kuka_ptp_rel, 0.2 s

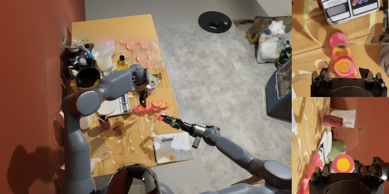R joints 21 21 -87 99 -38 24 41, 464 -96 128, 35 93 -6, -6 8 99, 53. L joints 124 84 -69 -63 108 -25 -58, 583 9 84, -1 -17 -98, 100 -5 0, 69. Camera 16 -27 1146, 49 3 -87, 7 -100 1

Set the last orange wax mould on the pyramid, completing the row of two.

R: PTP_REL {A1 6.82, A2 -0.76, A3 0.67, A4 5.41, A5 18.30, A6 0.82, A7 -23.80}
R: GRIP(41.3)
L: PTP_REL {A1 -4.52, A2 -2.08, A3 -0.13, A4 -6.02, A5 0.80, A6 -0.67, A7 0.15}
L: GRIP(69.7)
